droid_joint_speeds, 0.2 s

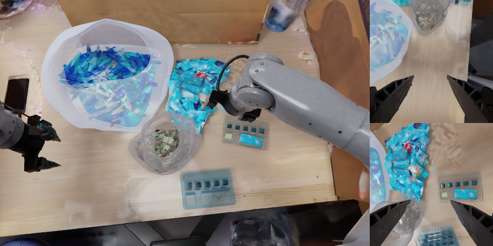R joints -24 -33 9 -102 154 18 -68, 434 -190 138, 19 11 -98, -40 -90 -18, 82. L joints -49 -45 88 -105 -59 3 -38, 349 293 163, 2 -23 -97, -100 -9 1, 70. Camera 94 -31 848, 41 -4 -91, -10 -99 0

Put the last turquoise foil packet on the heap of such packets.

[-0.01, 0.07, -0.04, 0.01, 0.00, 0.11, -0.02, 0.00, 0.00, 0.00, 0.00, 0.00, 0.00, 0.00, 0.00, 0.15]
